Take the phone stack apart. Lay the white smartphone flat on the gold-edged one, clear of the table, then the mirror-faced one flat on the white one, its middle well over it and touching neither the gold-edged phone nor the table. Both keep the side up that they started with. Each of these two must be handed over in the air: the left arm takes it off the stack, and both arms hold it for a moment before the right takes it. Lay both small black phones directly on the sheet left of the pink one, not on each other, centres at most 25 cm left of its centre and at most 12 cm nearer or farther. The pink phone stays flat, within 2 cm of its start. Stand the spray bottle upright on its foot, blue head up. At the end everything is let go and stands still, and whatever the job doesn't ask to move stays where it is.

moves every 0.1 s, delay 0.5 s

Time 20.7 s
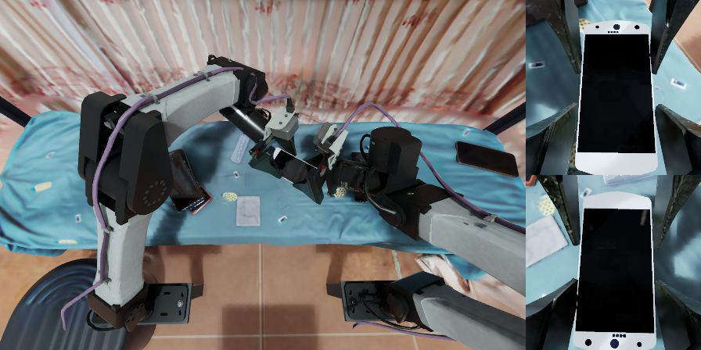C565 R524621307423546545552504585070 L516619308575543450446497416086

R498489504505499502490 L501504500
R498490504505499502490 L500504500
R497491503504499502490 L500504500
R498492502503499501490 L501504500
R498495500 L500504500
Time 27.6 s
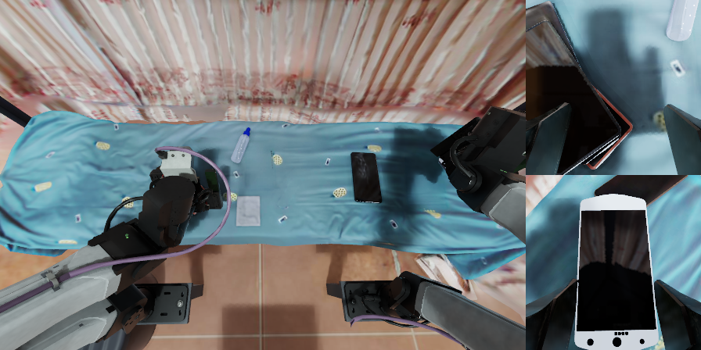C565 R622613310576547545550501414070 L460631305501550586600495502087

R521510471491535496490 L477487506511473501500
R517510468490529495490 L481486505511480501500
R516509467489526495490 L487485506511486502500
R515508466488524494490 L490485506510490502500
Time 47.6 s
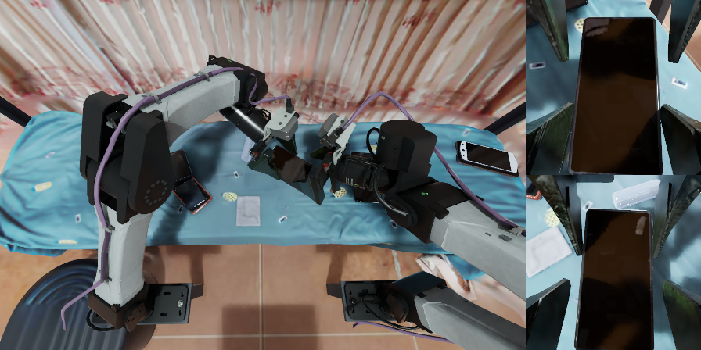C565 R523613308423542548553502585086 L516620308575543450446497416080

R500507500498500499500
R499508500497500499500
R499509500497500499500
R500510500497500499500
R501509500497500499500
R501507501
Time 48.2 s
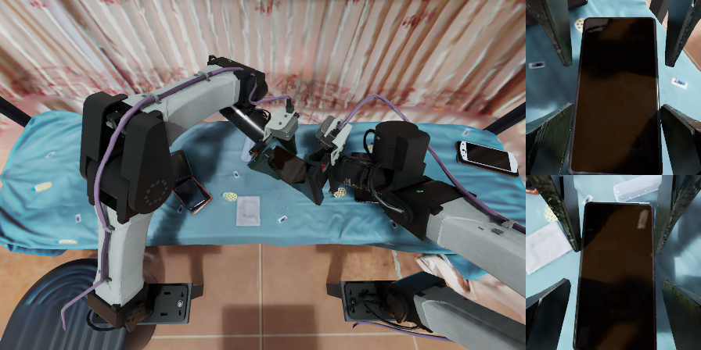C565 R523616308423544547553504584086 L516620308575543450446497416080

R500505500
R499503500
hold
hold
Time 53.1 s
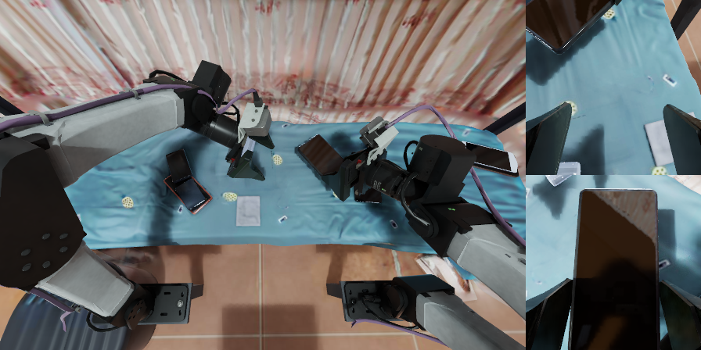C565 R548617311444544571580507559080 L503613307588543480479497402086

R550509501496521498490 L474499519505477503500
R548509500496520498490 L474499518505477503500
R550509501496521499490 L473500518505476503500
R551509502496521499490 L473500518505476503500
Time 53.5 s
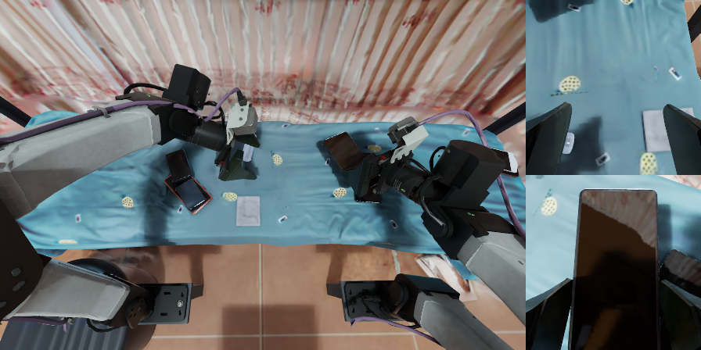C565 R563618312459544580590508542080 L496614309589546495497495400086

R550509504496521499490 L473500518505476503500
R552506506497521498490 L472500519505476503500
R554502508499521497490 L471500519505475503500
R555498509500521497490 L471499519505476503500
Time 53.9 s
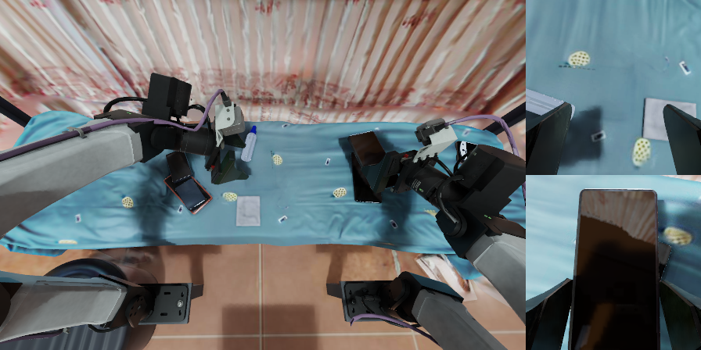C565 R576619313474545585596508525080 L490615310587548510515493401086

R557494511501522496490 L470499519505475503500
R559490513502522495490 L469499519505475503500
R559490513502522495490 L469500518505475502500
R560491512502523495490 L469499518505475502482
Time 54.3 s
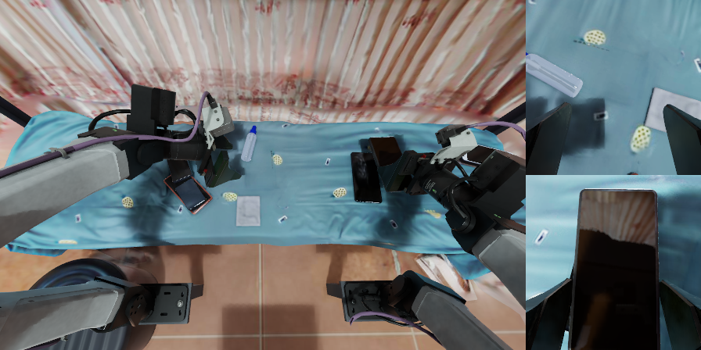C565 R589624312489550586599511507080 L484617312583550524533492406086

R562491510502524496490 L469498518506474502482
R561491509502523496490 L470497518506475502489
R563491509501524495490 L470496518506474502500
R563491509501525495490 L470496519506473502500
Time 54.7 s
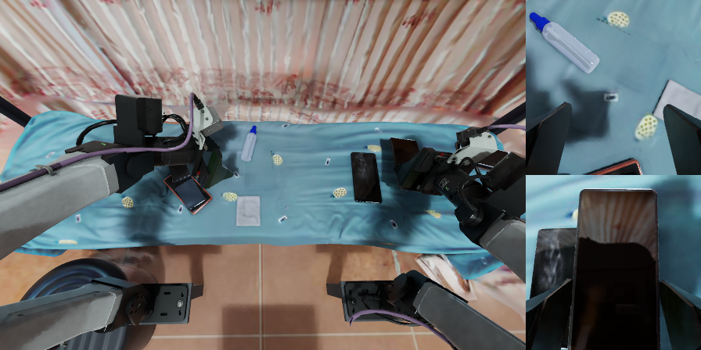C565 R600625312502551586599512491080 L478619313577552536547491413086

R559492508501523495490 L472495518506474502500
R557492505501526495490 L472495517506471502500
R556492504501529495490 L471494518506468502500
R551492503500532496490 L470494517506466502500
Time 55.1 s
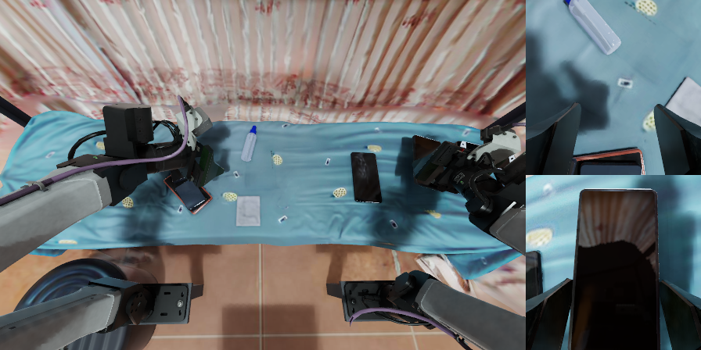C565 R614626314518551584595512472080 L472621315569554548563489423068

R547491502500534496490 L469493517506465502500
R542491501500535495490 L470493516506465501500
R538492500500536495490 L470493516506464501500
R538493499500536496490 L469492515507463501500
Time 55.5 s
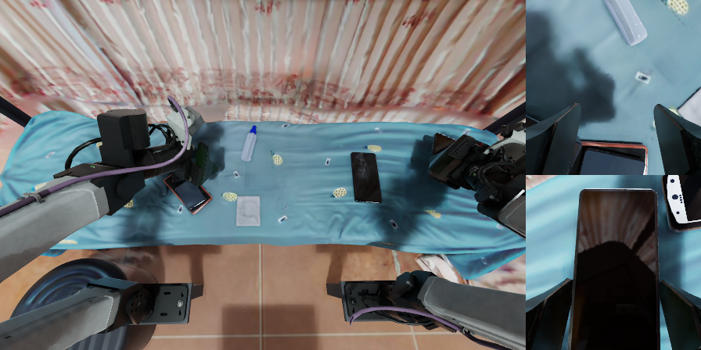C565 R627626316535552578588511453080 L465623317555557561579489440068

R539493496500537496490 L469492515507463500500
R538493494499538496490 L468491514508463500500
R535497491498538497490 L467491514508462500500
R532500489497538498490 L467492513508462500500
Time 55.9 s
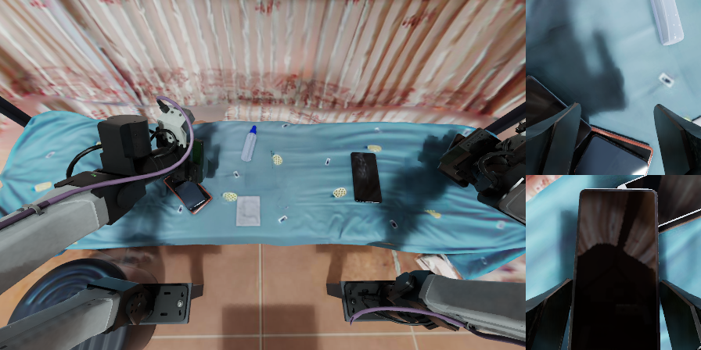C565 R635626316552553567574510434080 L460625318539560570591489459068

R530502486496538498490 L467493512507462500500
R529503484495538498490 L466496511506462500500
R527503483494538498490 L467496510505463500500
R526504482493538498490 L470495510505467501500
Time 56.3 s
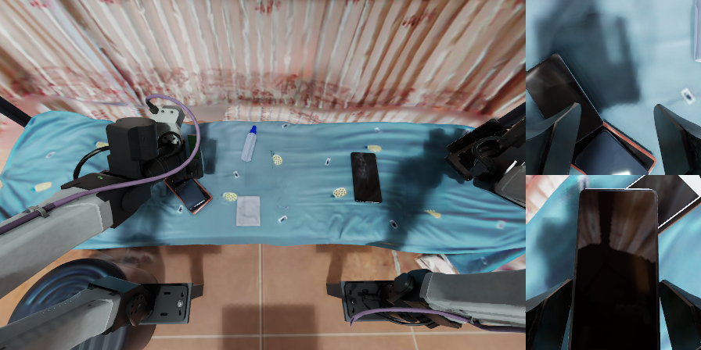C565 R642625319570550551554511416080 L455626321518562576598490486068

R523504480493536498490 L475494509505473502500
R516505478492529498490 L480494507505479503500
R512505476491526498490 L484494506505485504500
R511505476490524498490 L487493506506488504500
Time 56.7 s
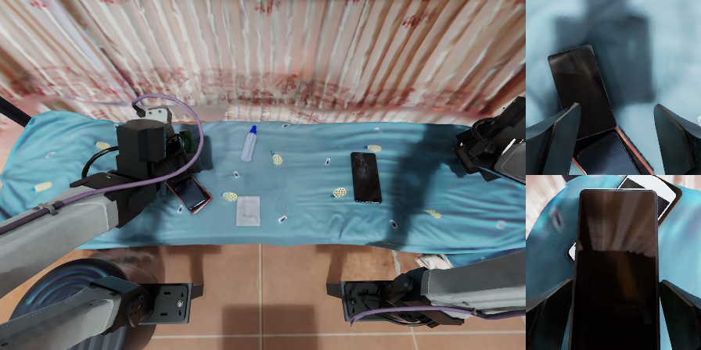C565 R650624320582551527524513404080 L448628322493563577598489518068

R512504479489524498490 L488492506506490504500
R510504479489522497490 L489492506505491504500
R509504477488521497490 L489492506505492504500
R508504475487522497490 L490493506505493504500
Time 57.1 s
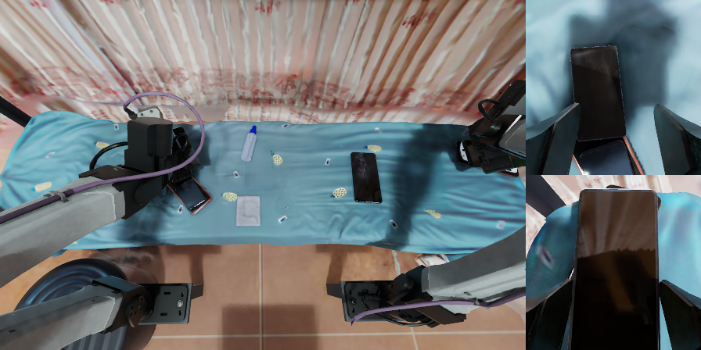C565 R654624321585552510502515401080 L444630323482564574594489533068

R506503476487518497490 L490492507506493504500
R504502476487513497490 L490491507506493504500
R501501474486510496490 L490491507506493504500
R502500476486508496490 L490490507506493504500
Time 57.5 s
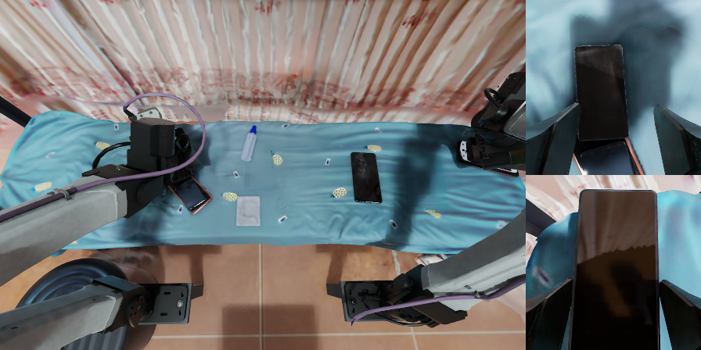C565 R657625322584554496485516403080 L443631323479565573593490535068

R503499478486507495490 L490490507506493504500
R504498479486507495490 L491490507506493503500
R504498481487506495490 L493491507506494502500
R503497483489505496490 L495492506505496501500
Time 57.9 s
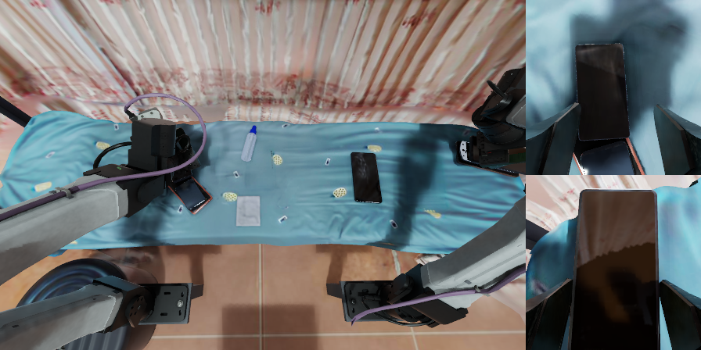C565 R658626321582556488475516404080 L443631323479565573593490536068

R502496486492504496490 L497494505504498501500
R502495490494503497490 L499496504
R502496494497502497490 L500497502
R501498497
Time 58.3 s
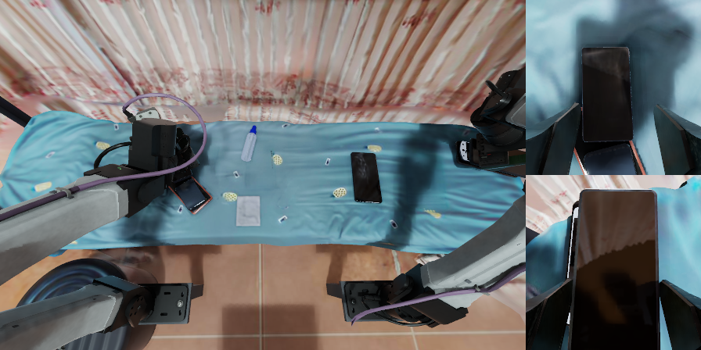C565 R658627319582554483473512404080 L441630323474563573592492539068

hold
hold
hold
R499502501
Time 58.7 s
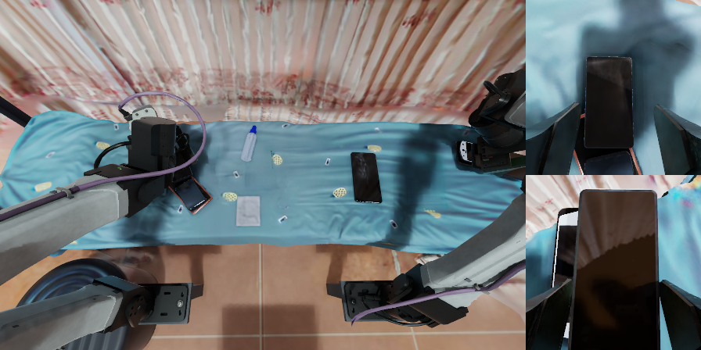C565 R659626316583551477470506405080 L441629325472560574591492541068

hold
hold
R501502506 L500510498496500501500
R503503512 L500519496493500502500
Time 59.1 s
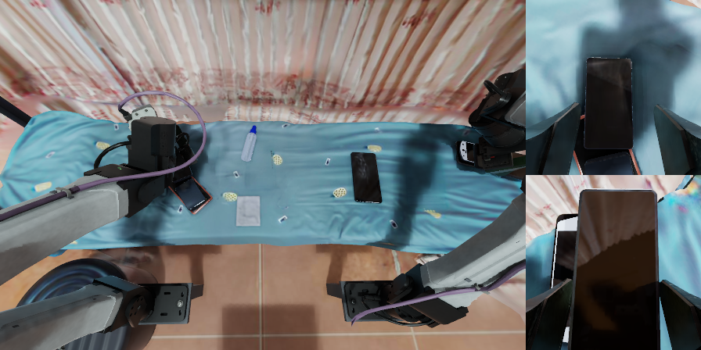C565 R659625316583550476470506405080 L441629325472560575591492541068

R507505523500499500490 L499525495491500502500
R510504530 L498527493491500503500
R508501525 L498519494493500502500
R505500517 L498517494494500501500
R504499510498500501490 L498516494494500501500
R503504505496501502490 L498516493494500501500
R501508501496501502490 L498515494495500501500
R499511497495501502490 L498512494496500501500
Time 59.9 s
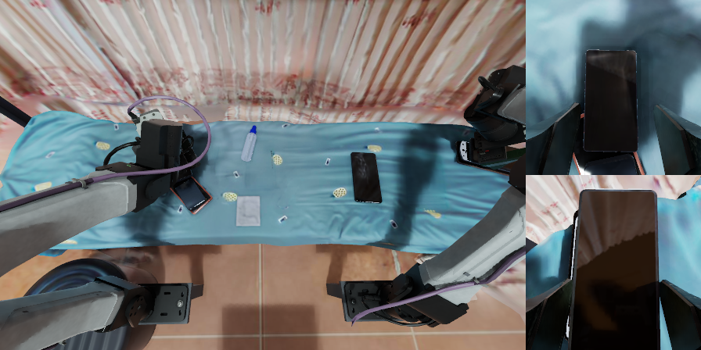C565 R661628325584550478471507405080 L441635324471565570591497541068

R498511496495500502490 L498510495496500501500
R499509497496500502490 L498509495497500501500
R500508497497500501490 L498508496497500501500
R500506497497500501490 L499507496
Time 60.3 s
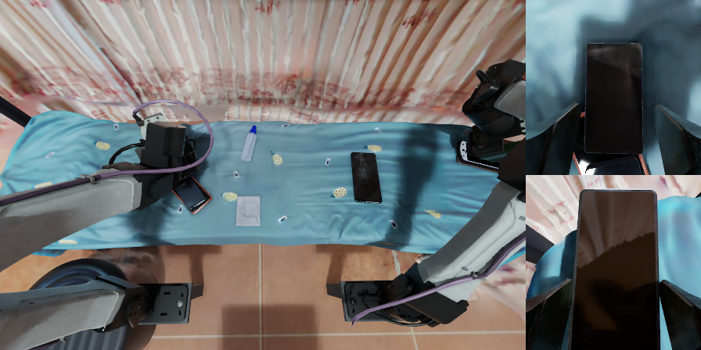C565 R662629328584550478471506405080 L440638323470567568591499541068

R500506497497500501490 L498507496
R499508497497500501490 L499506496
R499507497497500501490 L499504496
R500506497497500501490 L499503497
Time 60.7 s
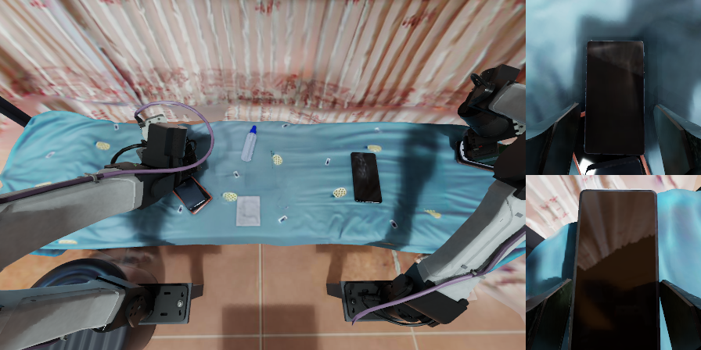C565 R662632327583551476471503404080 L440639323470567567591500541068

R500504498 L499503497
R500503498 L499503497
R500502498 L499503497
R500502498 L499502497
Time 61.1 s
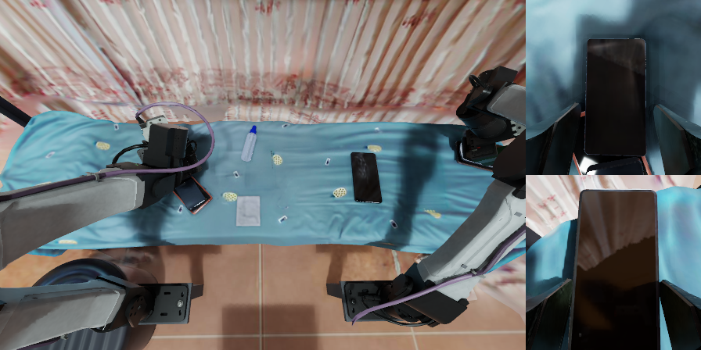C565 R662633327583551476471502404080 L440640323469568566591500541068

R500502498 L499502497
R500502499 L499502497
L499502497
L499502497
L499502497
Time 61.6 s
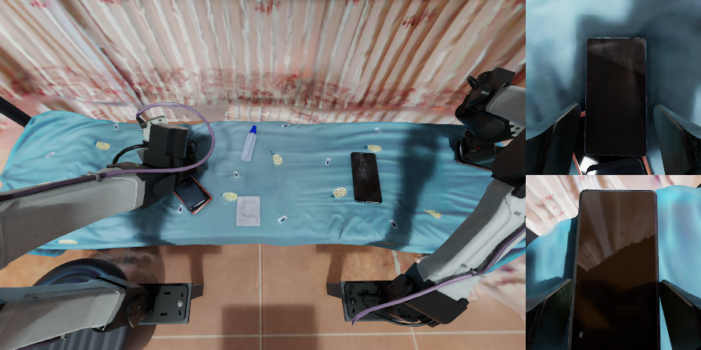C565 R662634327583551475471501404080 L440640323469568566591501541068

L499502497
L499502497
L499502497
L499502498
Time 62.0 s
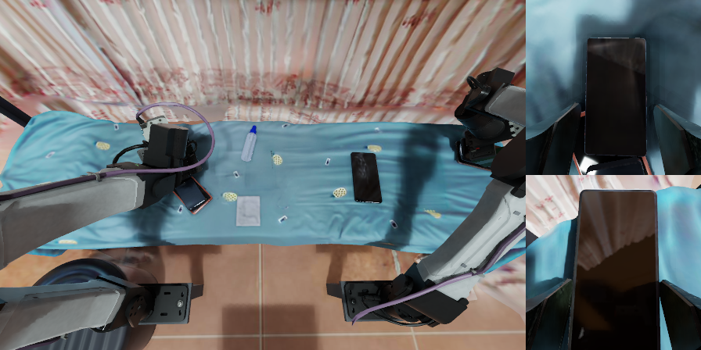C565 R662634327583550475470501405080 L440640323469568566591501541068

hold
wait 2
R499501499500500501514 L500500500500500500466
R499501499500500501507 L500500500500500500466
R499501500500500501506 L500500500500500500479
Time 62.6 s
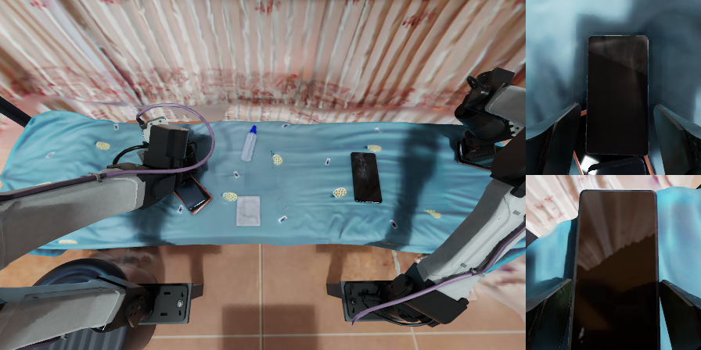C565 R662634327583550475470501405080 L440640322469569566591501541068

L500500500500500499480
L500500500500500499480
hold
R500499501 L500497501
R500495501502500500500 L501494501502500499490
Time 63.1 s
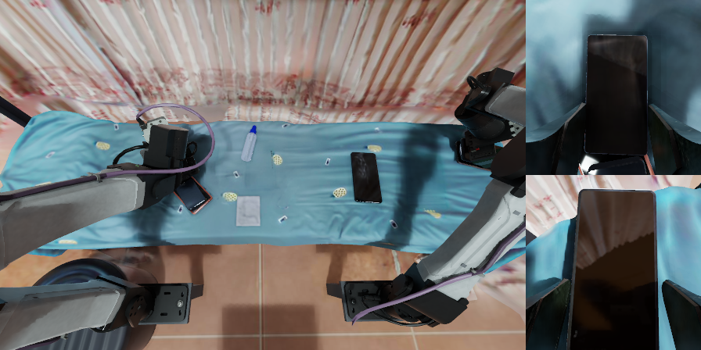C565 R662634326582550474470500405086 L440640322469569566591501541056

R501487502504500499500 L502487503504500498490
R501478503506500498500 L502480505507500497490
R498471503506500497500 L496479506508500498490
R496464502507499497500 L491479508509500498490
R489459499506500497500 L487483509509500499490
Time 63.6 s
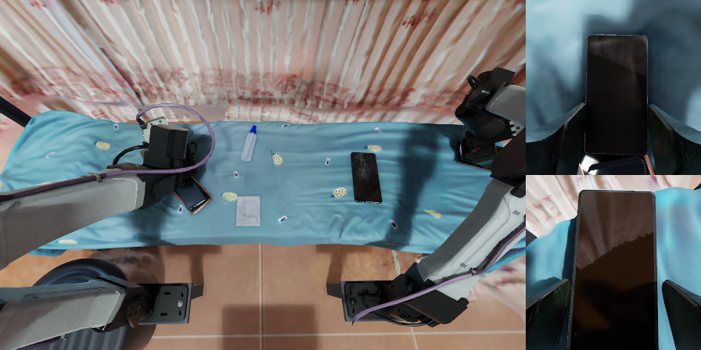C565 R662633327582550474470500405086 L440640322469569566591501541056

R482455497505500498500 L483485512509501500490
R472455492503500499500 L485484515511502500490
R465457489 L487482518513502500490
R462457484501501499500 L488481519514503500490
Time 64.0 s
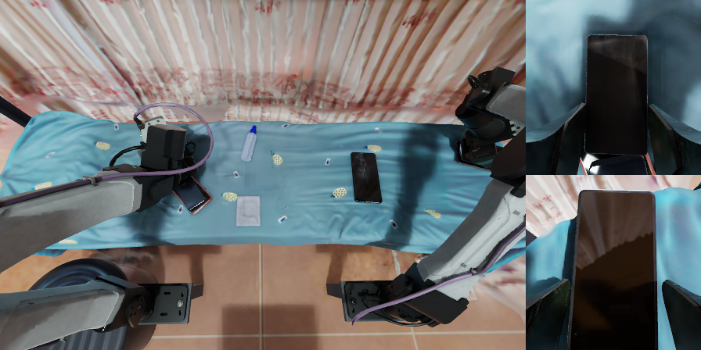C565 R662633326582550474470499405086 L439639321469568567591500541056

R461458480500502499500 L487481519514503500490
R465461478499502499500 L486481518513503501490
R468464477498503499500 L485482517513502501490
R477469479498503498500 L486480519514503501490
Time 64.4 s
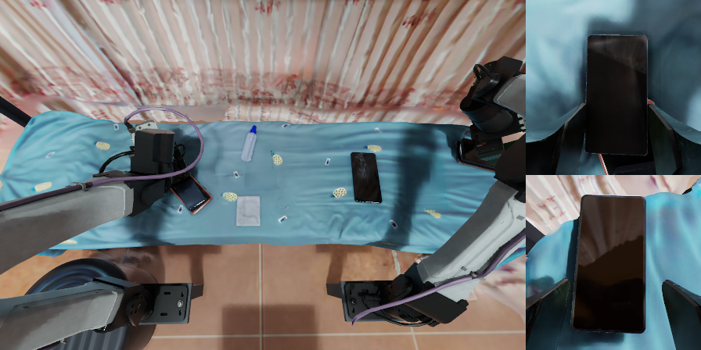C565 R656624326583551476472500404086 L433640320467567567590502543056

R483473482499503498500 L486480519514503501490
R491475487501502497500 L486480519514503502490
R496475491503502496500 L486481518514503502490
R498474494504502495500 L485482518513503502490
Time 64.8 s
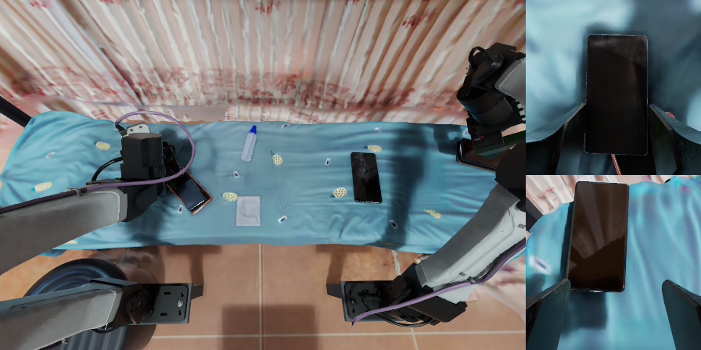C565 R645616324582553476473498404086 L427640320466563569590502543056

R499475495505501495500 L485484518513503502490
R499475496505501495500 L488488516511503502490
R499475497505501495500 L493492515509503502490
R499479497504501496500 L496493515507503501490
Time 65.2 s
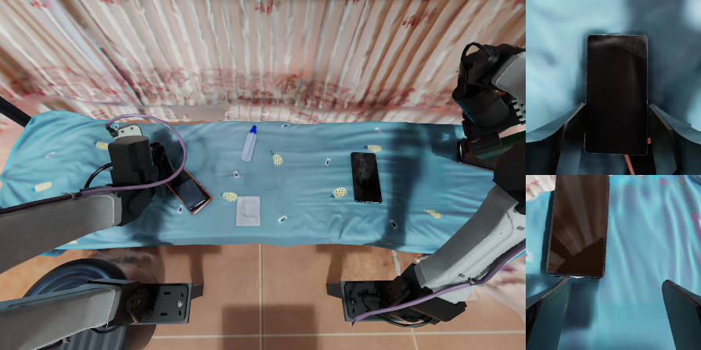C565 R641615320580553472472492404086 L422640321465559572590501543056

R499488497502501497500 L498493515507503501490
R500497498 L499495513505503500490
L500497510504502500490
R500503500 L500499508503502500490
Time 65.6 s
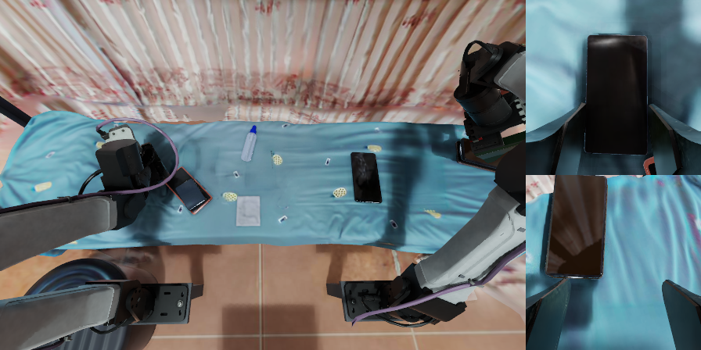C565 R641612320581552473471495404086 L417641321463557574590502543056

R500503500 L500500507
R500503500 L500500506
R500503500 L500500505
R500503500 L500500504
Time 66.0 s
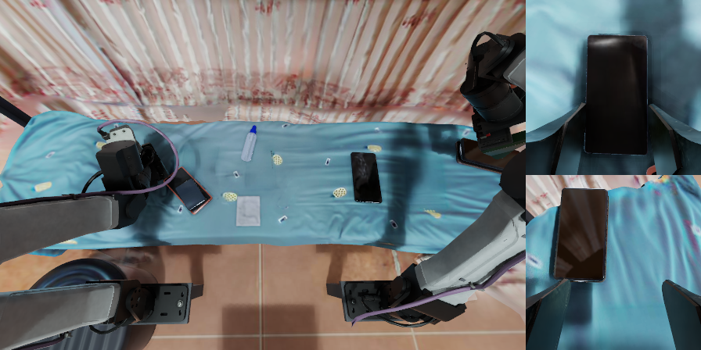C565 R641608319582550473470498405086 L417641323464555575590501543056

R500503500 L500500504
R500503500 L500500503
R500502500 L500500502
R500502500
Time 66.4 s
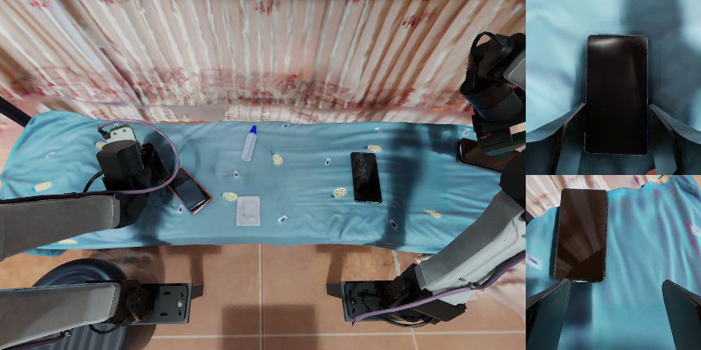C565 R641608319582550473470498405086 L417641324464554576591501542056

R500502500
R500502500
R500502500
R500502500
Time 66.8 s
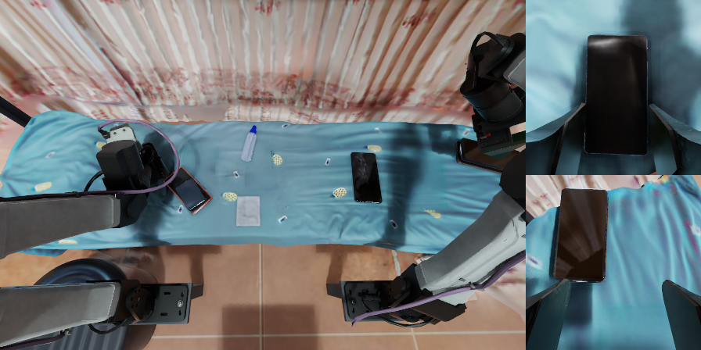C565 R641608319582550473470498405086 L417641324464553577591501542056

R500502500
R500502500
R500502500 L500500500499500499514
R500502500 L500500500499500500513
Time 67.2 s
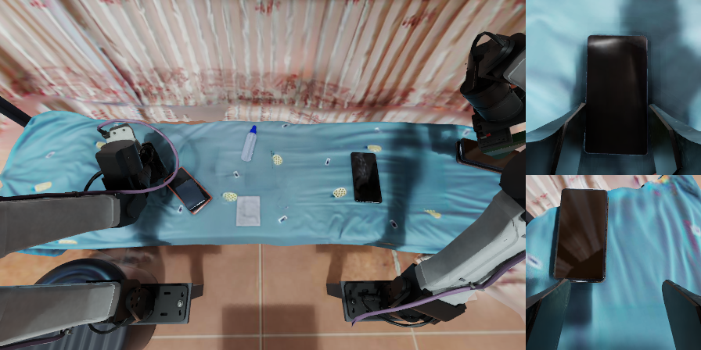C565 R641608319582550473470498405086 L417641324464553577591501542056

L501500500499500500512
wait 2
L499501499
L499497500500500500500
L499494500501500500500
